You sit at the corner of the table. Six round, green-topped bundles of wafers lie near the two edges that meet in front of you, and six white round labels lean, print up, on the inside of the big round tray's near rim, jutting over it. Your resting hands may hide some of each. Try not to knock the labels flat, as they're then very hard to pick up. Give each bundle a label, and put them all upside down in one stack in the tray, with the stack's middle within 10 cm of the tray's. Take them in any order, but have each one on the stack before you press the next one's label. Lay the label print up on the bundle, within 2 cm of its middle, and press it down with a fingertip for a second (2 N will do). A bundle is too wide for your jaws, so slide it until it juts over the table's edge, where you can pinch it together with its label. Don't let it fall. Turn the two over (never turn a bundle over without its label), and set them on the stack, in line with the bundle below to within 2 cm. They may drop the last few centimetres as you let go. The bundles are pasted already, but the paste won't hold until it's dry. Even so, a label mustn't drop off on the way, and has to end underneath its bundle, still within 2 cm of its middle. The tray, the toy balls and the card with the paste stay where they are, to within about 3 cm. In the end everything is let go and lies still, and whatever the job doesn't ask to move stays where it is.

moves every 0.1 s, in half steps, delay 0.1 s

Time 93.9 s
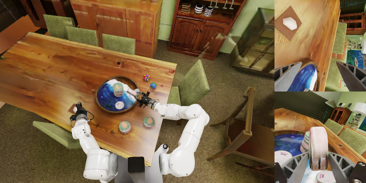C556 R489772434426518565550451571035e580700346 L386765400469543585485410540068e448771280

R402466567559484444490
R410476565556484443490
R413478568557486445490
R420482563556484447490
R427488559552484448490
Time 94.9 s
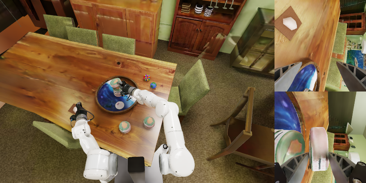C556 R456767455428527564480404518035e543699353 L386765400469543585485410540068e448771280

R501496504
R501496504
R501496504
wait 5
R502504499
R502508499
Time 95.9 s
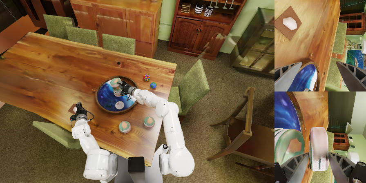C556 R456767456428526564481403517035e543699353 L386765400469543585485410540068e448771280

R504514499
R506518498
R504518499
R502518499
R500510500500500500535
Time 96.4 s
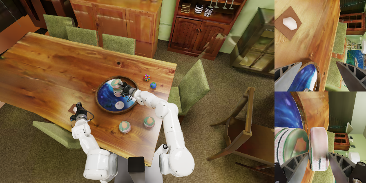C556 R457771456428526564481403517035e543702353 L386765400469543585485410540068e448771280

R500506500500500500535
R500502500500500500528
R499506498500500500509
R499504496
R499504496
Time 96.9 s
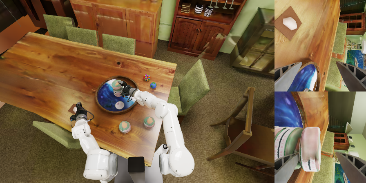C556 R457772456428525565481403517068e542703353 L386765400469543585485410540068e448771280

R499504498
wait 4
R504502494
R508502491
R517498488
R524498483
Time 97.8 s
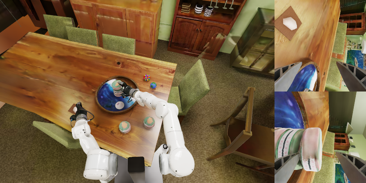C556 R458772454428526564481403517068e544701353 L386765400469543585485410540068e448771280

R531496479497500499500
R531494474
R542496479497498492487
R550510481493494486487
R569522491493492479475
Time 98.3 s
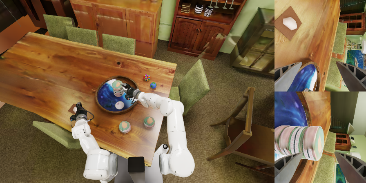C556 R468772448428532562475405519057e550694353 L386765400469543585485410540068e448771280

R582534498494490477481
R600548502500488475478
R611552509507486472487
R614556512516484471491
R610556513522482471500
